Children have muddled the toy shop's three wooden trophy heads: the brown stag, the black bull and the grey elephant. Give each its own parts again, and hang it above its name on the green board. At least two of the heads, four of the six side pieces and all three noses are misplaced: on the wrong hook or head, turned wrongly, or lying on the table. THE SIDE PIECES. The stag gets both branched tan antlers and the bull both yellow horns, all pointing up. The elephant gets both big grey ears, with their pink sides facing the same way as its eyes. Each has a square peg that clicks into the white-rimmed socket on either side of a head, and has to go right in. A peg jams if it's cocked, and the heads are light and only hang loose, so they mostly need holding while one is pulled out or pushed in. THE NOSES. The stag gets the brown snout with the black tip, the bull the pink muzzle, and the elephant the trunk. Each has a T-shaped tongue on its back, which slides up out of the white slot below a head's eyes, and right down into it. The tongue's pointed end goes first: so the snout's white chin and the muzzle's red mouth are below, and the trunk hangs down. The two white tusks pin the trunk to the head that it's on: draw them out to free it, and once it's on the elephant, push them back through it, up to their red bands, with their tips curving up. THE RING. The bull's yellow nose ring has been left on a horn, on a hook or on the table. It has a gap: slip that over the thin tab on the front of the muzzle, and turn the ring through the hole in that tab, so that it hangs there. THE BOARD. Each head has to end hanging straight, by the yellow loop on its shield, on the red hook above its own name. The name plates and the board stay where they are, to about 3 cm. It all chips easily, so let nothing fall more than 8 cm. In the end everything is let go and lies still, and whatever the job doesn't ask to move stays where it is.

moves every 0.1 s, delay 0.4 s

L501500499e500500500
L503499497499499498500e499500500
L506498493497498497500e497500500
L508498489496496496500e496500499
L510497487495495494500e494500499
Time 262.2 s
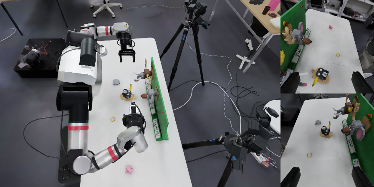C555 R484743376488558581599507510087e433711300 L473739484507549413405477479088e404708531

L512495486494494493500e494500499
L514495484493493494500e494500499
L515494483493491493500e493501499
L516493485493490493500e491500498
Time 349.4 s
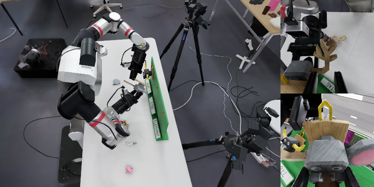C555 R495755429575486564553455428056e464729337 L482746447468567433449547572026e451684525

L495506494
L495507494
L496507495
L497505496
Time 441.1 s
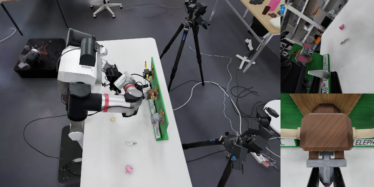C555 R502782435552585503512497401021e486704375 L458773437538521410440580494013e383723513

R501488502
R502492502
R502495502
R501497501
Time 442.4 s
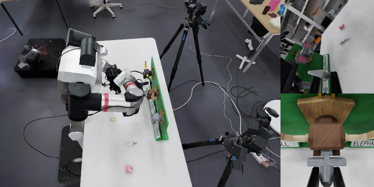C555 R502775435552585504511497401021e488701375 L458773437538521410440580494013e383723513

R485489498
R480475499
R477463499
R476459500e505470511
R476460499e504464514
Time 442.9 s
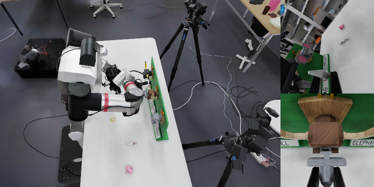C555 R500774435552585503511497401021e488700375 L458773437538521410440580494013e383723513

R488476499
R497493501
hold
hold
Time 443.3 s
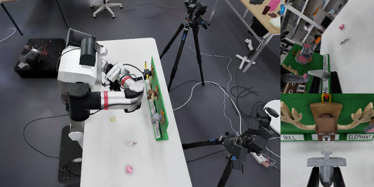C555 R490759434552585503511497401021e489693378 L458773437538521410440580494013e383723513

hold
R502502498500500501490e501503495
R507507492502501503490e503509481
R513514483505501506490e505518462
R518519474506501507490e502525446
R522523462505502506490e495528435
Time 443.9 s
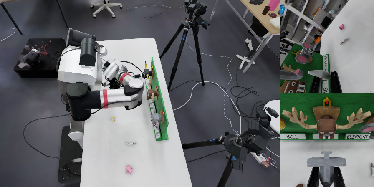C555 R488755434552585504512497401021e490689377 L458773437538521410440580494013e383723513

R522525451504502504490e487527427
R521525441e478523424
R517523435500500499490e471515427
R512519434497499497490e468507435
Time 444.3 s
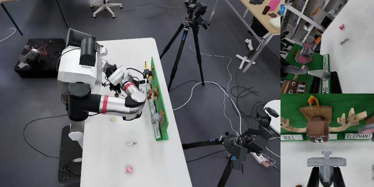C555 R495761426546588509511505401021e490696361 L458773437538521410440580494013e383723513

R505514441495498497490e469501448
R502509453496499497490e475497462
R500505472497499499490e484497478
R499502490e494499492
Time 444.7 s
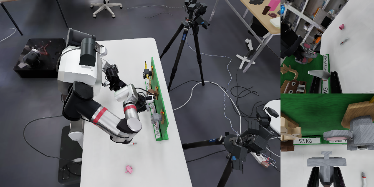C555 R504770401547588511511506401021e481704332 L458773437538521410440580494013e383723513

R498501499
R498501500
hold
hold
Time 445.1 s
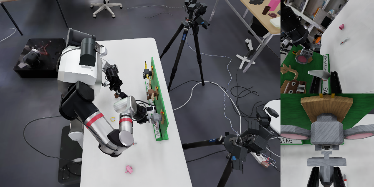C555 R505773384549587506512500401021e472703318 L458773437538521410440580494013e383723513

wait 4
R503502500
R505503500
R507503500
R507503501
R505504502
R503506502
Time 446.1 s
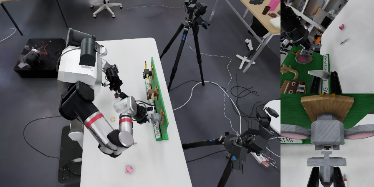C555 R505774384549587507513501401021e472703318 L458773437538521410440580494013e383723513

R501505501
R501504500
R504503501
R502505500
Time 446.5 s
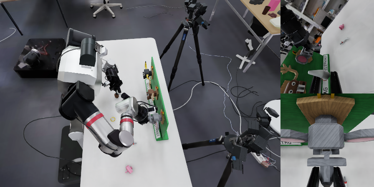C555 R508775385549587507513501401021e472704318 L458773437538521410440580494013e383723513

R500506500
R500506500
R500504500
R500505500
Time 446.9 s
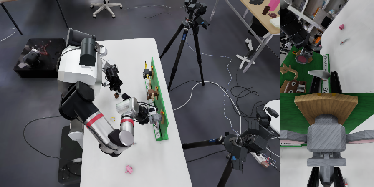C555 R508777385549587507513501401021e472704318 L458773437538521410440580494013e383723513

R500505500
R500505500
R500505500
R500505500
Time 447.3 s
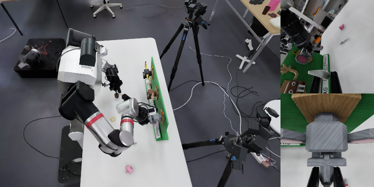C555 R508778385549587507513500401021e472705319 L458773437538521410440580494013e383723513

R500504500
R500503500
R500504500
R500504500
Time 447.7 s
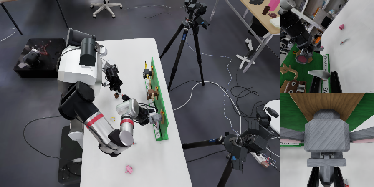C555 R508780385549587507513500401021e472706319 L458773437538521410440580494013e383723513

R500503500
R500504500
R500504500
R500504500
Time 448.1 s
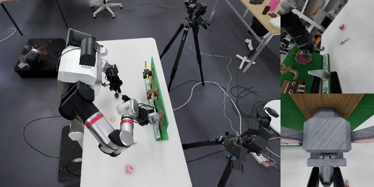C555 R508781385549587507513500401021e471707319 L458773437538521410440580494013e383723513

R500504500
R500504500
R500504500
R500503499
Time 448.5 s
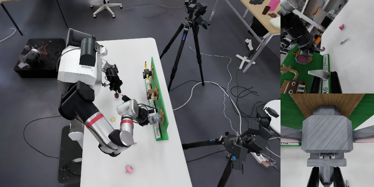C555 R508782385549587507513500401021e471707319 L458773437538521410440580494013e383723513

R501502499
R501502499
R501502498
R500502499
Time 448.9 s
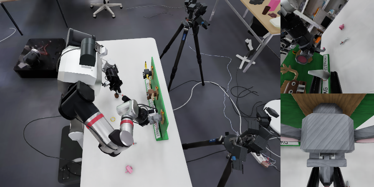C555 R508783385549587507513501401021e471708320 L458773437538521410440580494013e383723513

R500502499
R500502499
R500502499
R499500498
R497498498
R498498498500500500514
R499499500501500500514
R500500500500500500511
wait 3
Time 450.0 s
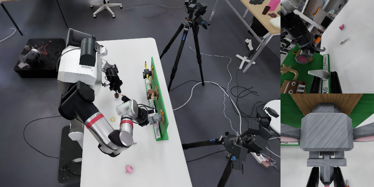C555 R507782385549587507513501401027e471707319 L458773437538521410440580494013e383723513

hold
R495491500
R491482498
R494487499
R499496500
hold
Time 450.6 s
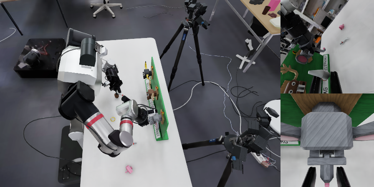C555 R507782385549587507513501401033e471707319 L458773437538521410440580494013e383723513

hold
R501496495e498495494
R503488481501501501500e492485482
R503480467501502502500e484474471
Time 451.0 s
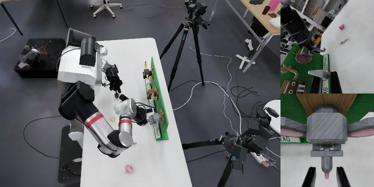C555 R505778384549587507513500401033e470705317 L458773437538521410440580494013e383723513

R502474462e481467469
R499474468499500501500e482468475
R498483480e488478485
R499493492e495491494
hold
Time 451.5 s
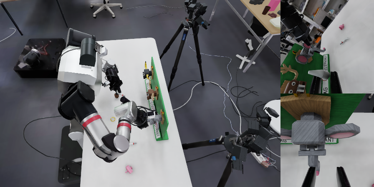C555 R506772375548588507512502401033e467698310 L458773437538521410440580494013e383723513

hold
hold
hold
L503501499500500499490e501503498
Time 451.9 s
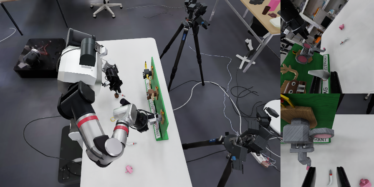C555 R506766367547588506512501401033e462690304 L458773437538521410440580494013e383724513

L511505496500499496490e505509494
L522508493500497491490e511516488
L530511487500496489490e516522482
L536513481501495487490e521526477
L541512474501496485490e527527473
L542510467502497484490e532527469
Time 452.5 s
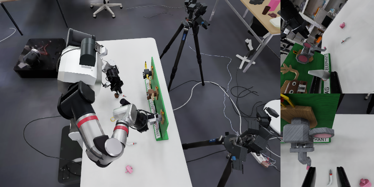C555 R505766367547588506512501401033e462690304 L461774436540520410444583494013e385726511

L543508460502497484490e535524465
L539505454502498485490e537521463
L535501449503500486490e537516463
L529498448503501487490e535511464
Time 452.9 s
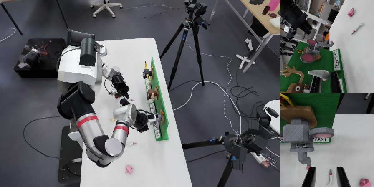C555 R505766367547588506512501401033e462690304 L476780428549513414463593493013e394736501

L524496451503502488490e532507467
L517495457502502490490e526504471
L512495467502502492490e519501478
L506497479501501496490e512500487
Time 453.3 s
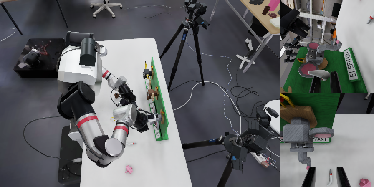C555 R505766367547588506512501401033e462690304 L491783409553505415485599497013e408744486

L503498491e505500495
L500499497
hold
hold
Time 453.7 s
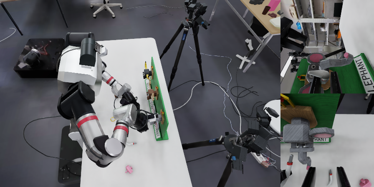C555 R505766367547588506512501401033e462690304 L497781393551501414498600501013e417746476

hold
L501500499501502502490
L502501499502503504490
L502500500502502502490
hold
L501500499
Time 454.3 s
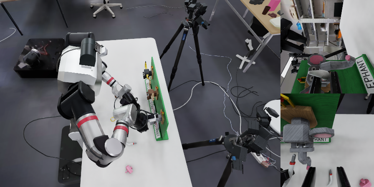C555 R505766367547588506512501401033e462690304 L497781392551502414498600501013e418746475

L502500500
L503499500
L503499499
L504500499e508498505
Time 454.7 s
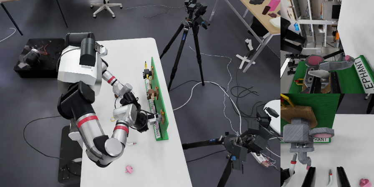C555 R505766367547588506512501401033e462690304 L498781392549505413495600503013e420745477

L504500500e508498505
L503500500
L503500500
L503500500
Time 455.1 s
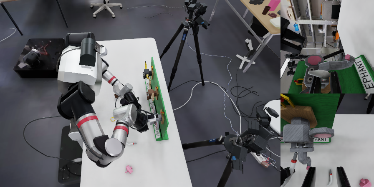C555 R505766367547588506512501401033e462690304 L499781391549505413495600503013e421745477

L504500500
L504499499
L504498499
L504499500e507498504
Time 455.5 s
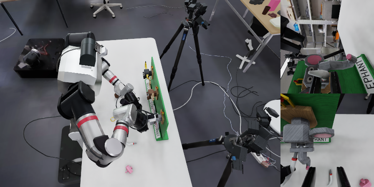C555 R505766367547588506512501401033e462690304 L500781391549505413495600503013e424745478

L504499500e508498504
L503500500
L503500500
L504500500
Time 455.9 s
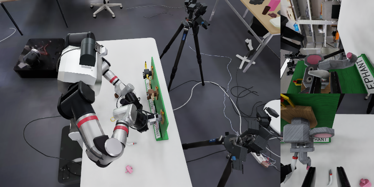C555 R505766367547588506512501401033e462690304 L501781391549505413495600503013e425744478

L504499499
L504498499
L504499500
L504499500
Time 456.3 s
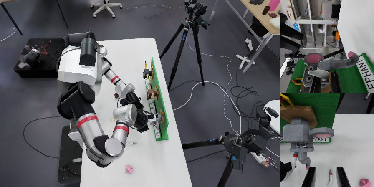C555 R505766367547588506512501401033e462690304 L502781391549505413495600503013e427744478

L504499499
L505499499
L504498500e507497504
L503498501e506498505
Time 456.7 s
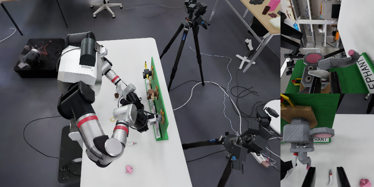C555 R505766367547588506512501401033e462690304 L504781391549505413495600503013e428744478

L500500500
hold
hold
hold
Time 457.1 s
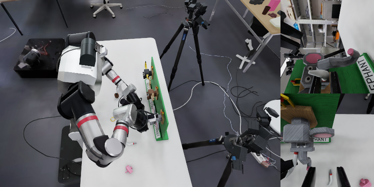C555 R505766367547588506512501401033e462690304 L504781391548505413495600503013e430743478

hold
L501501500499501498490
L501501500498502496490
L501500500498501498514
L501500500499500500510
L501500500500500500507
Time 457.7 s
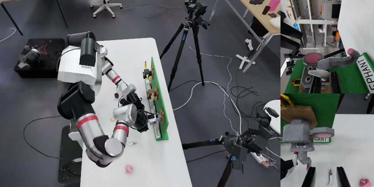C555 R505766367547588506512501401033e462690304 L504782391548504413496600503013e430743478

hold
hold
hold
L498500504
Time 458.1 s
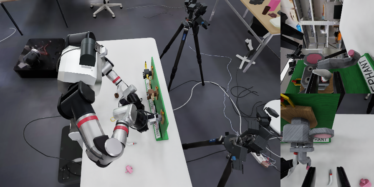C555 R505766367547588506512501401033e462690304 L504782391547502412498600501022e431743476

L496500508
L494499510
L494498509
L494498507
L494499507
L495499506
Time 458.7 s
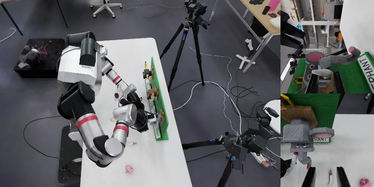C555 R505766367547588506512501401033e462690304 L504781393547501412499600500022e430743478

L491493513
L486486521
L490493515
L496501504
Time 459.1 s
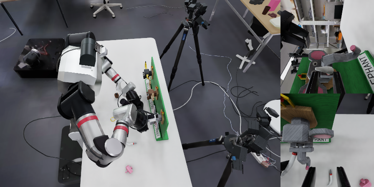C555 R505766367547588506512501401033e462690304 L502779396548501412499600500022e428743483

L498502499
L498501500
L498501500
L498501500
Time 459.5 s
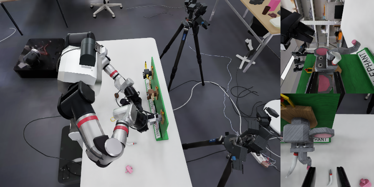C555 R505766367547588506512501401033e462690304 L499776401548501412498600501022e424742490

hold
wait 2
R501502500e500502500
R502506499500501499500e499505500
R504511497501502497500e497509500
